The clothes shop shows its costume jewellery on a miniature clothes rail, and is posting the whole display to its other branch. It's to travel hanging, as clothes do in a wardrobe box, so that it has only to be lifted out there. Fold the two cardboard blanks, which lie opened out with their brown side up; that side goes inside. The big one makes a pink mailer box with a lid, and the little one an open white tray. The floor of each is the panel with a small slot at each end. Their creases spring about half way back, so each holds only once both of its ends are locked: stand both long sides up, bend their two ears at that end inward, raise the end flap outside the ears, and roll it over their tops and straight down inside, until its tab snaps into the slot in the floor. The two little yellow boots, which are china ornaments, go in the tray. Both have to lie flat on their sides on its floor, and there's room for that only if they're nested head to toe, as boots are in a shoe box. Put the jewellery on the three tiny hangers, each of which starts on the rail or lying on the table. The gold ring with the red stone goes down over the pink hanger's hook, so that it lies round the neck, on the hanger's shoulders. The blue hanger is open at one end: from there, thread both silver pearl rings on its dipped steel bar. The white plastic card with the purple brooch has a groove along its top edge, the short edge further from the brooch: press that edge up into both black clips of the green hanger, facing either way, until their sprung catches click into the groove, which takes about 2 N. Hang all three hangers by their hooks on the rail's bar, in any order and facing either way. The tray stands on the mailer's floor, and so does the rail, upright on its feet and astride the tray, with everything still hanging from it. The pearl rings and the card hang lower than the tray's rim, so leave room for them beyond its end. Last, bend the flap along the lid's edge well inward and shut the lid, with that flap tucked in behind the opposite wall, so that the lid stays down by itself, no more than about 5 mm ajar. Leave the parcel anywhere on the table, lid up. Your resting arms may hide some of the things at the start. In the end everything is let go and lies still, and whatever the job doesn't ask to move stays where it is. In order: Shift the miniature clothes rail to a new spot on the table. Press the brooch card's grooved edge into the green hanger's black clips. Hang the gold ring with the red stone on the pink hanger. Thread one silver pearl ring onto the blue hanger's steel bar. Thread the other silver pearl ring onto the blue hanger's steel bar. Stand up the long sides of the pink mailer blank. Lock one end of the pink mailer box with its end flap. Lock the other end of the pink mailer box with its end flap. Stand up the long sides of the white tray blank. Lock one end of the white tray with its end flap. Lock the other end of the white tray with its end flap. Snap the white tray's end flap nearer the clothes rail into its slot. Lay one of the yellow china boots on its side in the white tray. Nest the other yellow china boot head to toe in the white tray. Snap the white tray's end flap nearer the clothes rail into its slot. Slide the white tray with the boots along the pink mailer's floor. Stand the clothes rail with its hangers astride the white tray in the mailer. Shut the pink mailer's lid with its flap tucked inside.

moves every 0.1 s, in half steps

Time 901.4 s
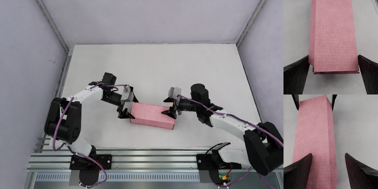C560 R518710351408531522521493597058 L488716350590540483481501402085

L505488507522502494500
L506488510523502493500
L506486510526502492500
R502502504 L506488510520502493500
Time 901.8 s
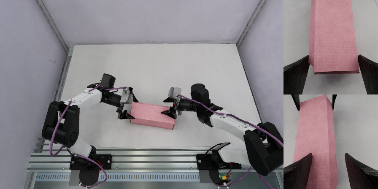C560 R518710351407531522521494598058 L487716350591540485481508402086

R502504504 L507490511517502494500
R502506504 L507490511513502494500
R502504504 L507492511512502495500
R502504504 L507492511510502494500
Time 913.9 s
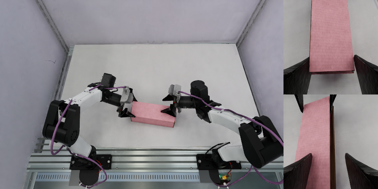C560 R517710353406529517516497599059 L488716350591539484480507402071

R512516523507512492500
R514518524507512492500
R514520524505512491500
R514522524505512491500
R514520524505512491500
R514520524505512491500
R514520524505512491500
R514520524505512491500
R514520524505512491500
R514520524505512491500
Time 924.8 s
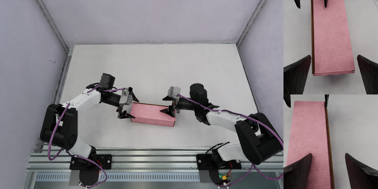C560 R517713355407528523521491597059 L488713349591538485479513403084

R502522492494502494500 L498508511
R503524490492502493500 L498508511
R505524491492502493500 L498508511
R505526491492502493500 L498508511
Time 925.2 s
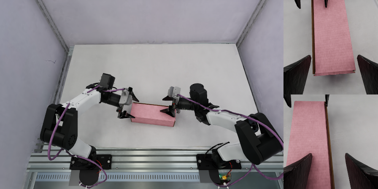C560 R517713355407528523521491597059 L488713349591538486479514403084

R505524491492502493500 L499508509
R502524492492502493500 L499508506
R503524490492502493500 L501506503
R504522493492502493500
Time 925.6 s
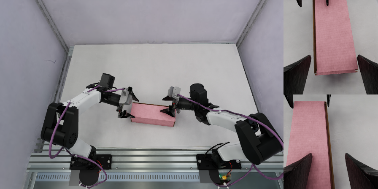C560 R517713355407528523521491597059 L488714350591538486479515403084

R504522493494502494500
R504522493494502494500
R504518493494502494500 L470496508496500502500
R503514490492502493500 L443492515491500504500
R503514490492502493500 L443488515491500504500
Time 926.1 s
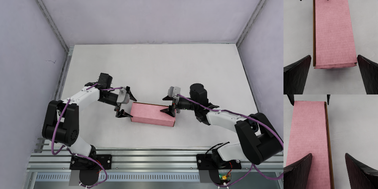C560 R517713356407528524522491597059 L483715352591538486481512403084

R503510490492502493500 L435480515491502504500
R501506487491498495500 L435476504493504505500
R501506487490498497500 L443476499491506504500
R500500484490498497500 L461482487491506504500
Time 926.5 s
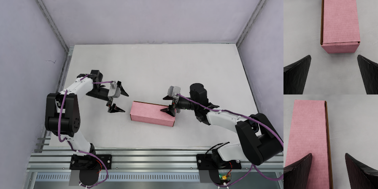C560 R517713356408529525523490597059 L474713358592538488483511402084

R500496484492498498500 L485488475491508504500
R500480484492496498500 L495488476493508505500
R497466485492496498500 L497490485494506506500
R496456484493494500500 L497490489495504504500
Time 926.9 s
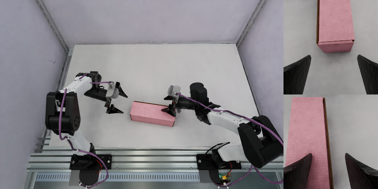C560 R519713356410534527526493596059 L473712356592537485480510402084

R492458482496492502500 L498492492495504504500
R487448483500490507500 L498494492495502504500
R482442487503488511500 L498498492495502504500
R479436488505486512500 L498502492497502505500
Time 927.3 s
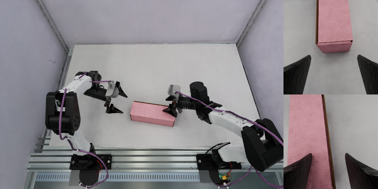C560 R521714355412539528528496596059 L473711355591538484480508402084

R478430490506486513500 L499502495
R478424490508486514500
R477416491512486516500
R474414494514486520500
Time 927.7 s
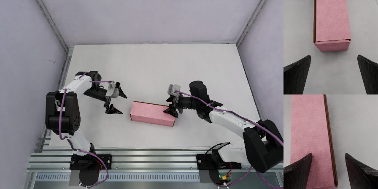C560 R521714354413542526528499596059 L472712354591539483479507402084

R471414497516486521500 L501498503
R470416499517486522500 L501496503
R469418501517486522500 L501498503
R469416501517486522500
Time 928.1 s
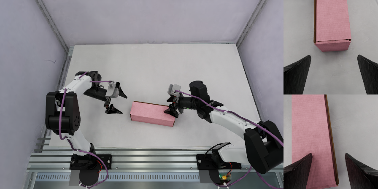C560 R522713354413543526528499596059 L472712355591539483479507402084

R468414502519486523500
R470420499517486522500
R475442495510486518500
R483470490505488512500
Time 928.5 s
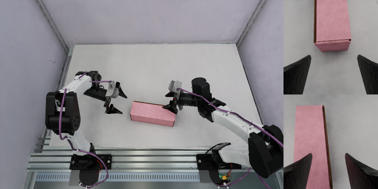C560 R520704356410535528527493596059 L472712355591539483479507402084

R487490490499490506500
R493500492498494503500
R496506495
R498508499
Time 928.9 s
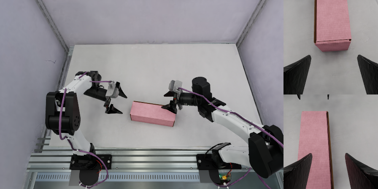C560 R518702355408531524523493597059 L472712355591539483479507403084

R500510500
R503512499
R503510499
R503508499
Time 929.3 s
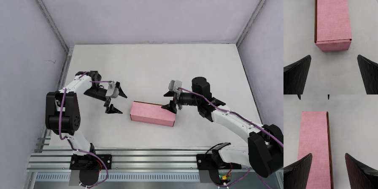C560 R518702355408531524523493597059 L472712355591539484479508403084

R503508499
R503508499
R503508499
R503506499
R503506499
R519482499499502497523 L493492500496490502500
R535456500499502497523 L484488500492482507500
R547432499499500497517 L478484499488476509500
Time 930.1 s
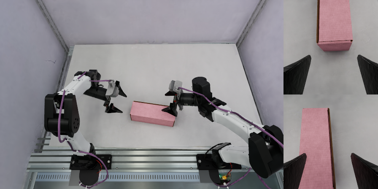C560 R520702354409533524524496597080 L472709355591540487482508402084

R564420501503500502505 L471488495484472512500
R577430494 L465498496478468515500
R580460482 L465504496478470515500
R583478477497492498500 L465504496478470515500
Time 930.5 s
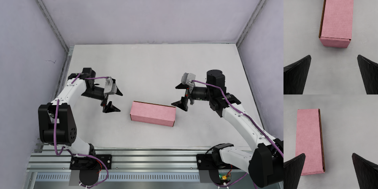C560 R530692357409532528528493596084 L469705355590543496494503400084

R584478475498490499500 L465504496479470516500
R586478476499488502500 L465506496479468516500
R581478473501488503500 L466506499479470516500
R566484471500486504500 L468508500480472514500
